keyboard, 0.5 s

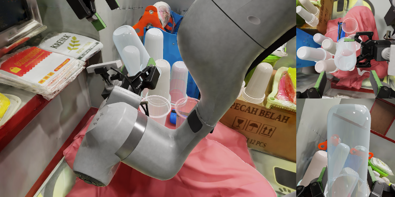R -13 385 559, 25 -12 96, 86 -43 -28, 78. L -83 249 548, 52 86 -1, -24 14 -96, 87. Camera 668, 2 68 73, 100 -3 0

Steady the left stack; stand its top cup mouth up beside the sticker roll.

R> k5 e3 l20 L> a1 w1
